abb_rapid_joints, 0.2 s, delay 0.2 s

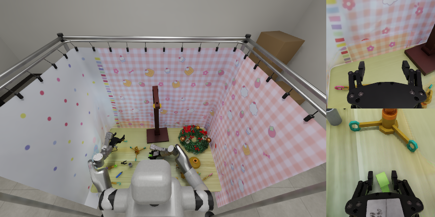R joints 20 16 -36 -91 -7 31 58, 393 78 15, 11 79 -60, 99 -13 0, 35. L joints 4 14 -29 -126 -3 48 -46, 465 328 236, 93 -25 -26, -27 -96 -3, 70. Camera -113 -31 1173, 69 0 -72, 0 -100 1
T_ROB_R: MoveAbsJ [19.8,15.8,-35.8,-90.8,-7.3,30.5,58.0], vmax, fine, tool0;
T_ROB_R: g_MoveTo 35.0;
T_ROB_L: MoveAbsJ [3.9,14.4,-29.2,-126.0,-3.1,48.5,-46.1], vmax, fine, tool0;
T_ROB_L: g_MoveTo 69.8;

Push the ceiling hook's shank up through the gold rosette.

T_ROB_R: MoveAbsJ [19.5,16.8,-35.1,-92.5,-7.0,31.4,58.8], vmax, fine, tool0;
T_ROB_R: g_MoveTo 36.0;
T_ROB_L: MoveAbsJ [4.0,15.5,-27.9,-126.7,-2.8,48.4,-47.0], vmax, fine, tool0;
T_ROB_L: g_MoveTo 35.9;
